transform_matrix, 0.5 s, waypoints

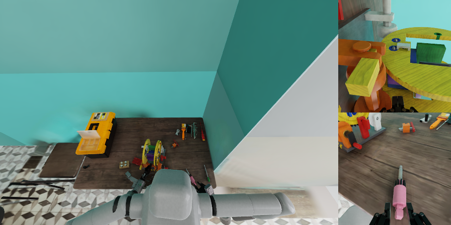R 153 -204 64, 73 50 -47, 54 -84 -7, 26. L 294 160 106, 91 -39 -13, 15 2 99, 0. Camera -48 -1 1192, 64 1 -77, 0 -100 -1
right matrix: 0.427 0.536 0.728 0.153 0.204 -0.842 0.500 -0.204 0.881 -0.065 -0.468 0.064; gripper: 0.026
left matrix: 0.382 0.151 0.912 0.294 0.921 0.023 -0.390 0.160 -0.080 0.988 -0.131 0.106; gripper: 0.000

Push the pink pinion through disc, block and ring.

right matrix: 0.449 0.468 0.761 0.132 0.215 -0.883 0.416 -0.215 0.867 -0.024 -0.497 0.039; gripper: 0.025
left matrix: 0.382 0.151 0.912 0.294 0.921 0.021 -0.389 0.160 -0.078 0.988 -0.131 0.106
